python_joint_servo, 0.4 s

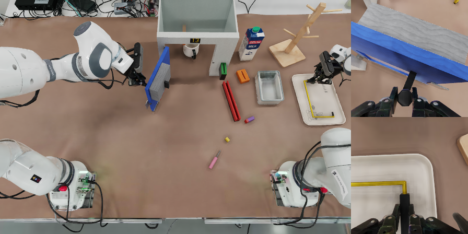R joints -89 55 63 -118 -49 129 -89, 510 -731 34, 0 24 -97, 100 5 1, 16. L joints -29 -5 -7 -139 -36 144 80, 402 183 210, -1 -41 -91, -100 -4 3, 23. Camera -89 21 1043, 35 1 -94, 0 -100 -1
right.servo_j([-1.552, 0.956, 1.101, -2.062, -0.852, 2.244, -1.561])
right.gripper.move(0.016)
left.servo_j([-0.499, -0.082, -0.121, -2.430, -0.626, 2.514, 1.397])
left.gripper.move(0.023)

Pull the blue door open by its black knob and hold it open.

right.servo_j([-1.508, 0.971, 1.059, -2.041, -0.882, 2.271, -1.550])
right.gripper.move(0.000)
left.servo_j([-0.486, -0.084, -0.110, -2.430, -0.609, 2.512, 1.395])
left.gripper.move(0.000)
